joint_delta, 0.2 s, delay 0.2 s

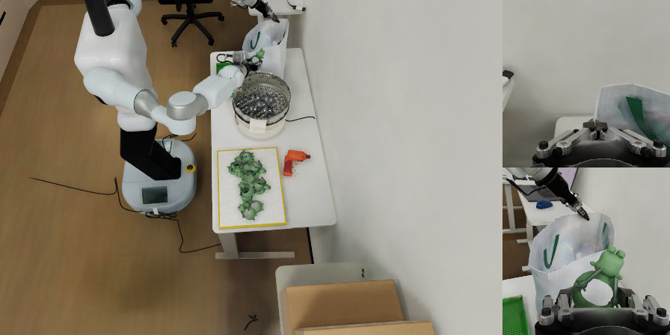R joints 39 56 -87 96 87 -4 -2, 580 111 339, 42 79 -45, 90 -43 10, 59. L joints 123 42 -62 -75 -124 15 -9, 730 433 301, 73 1 -69, -1 -100 -3, 3. Camera 469 -1011 1415, 4 45 -89, 100 -8 0

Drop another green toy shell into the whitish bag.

R388651588371506551532459 L500500500500500500500497
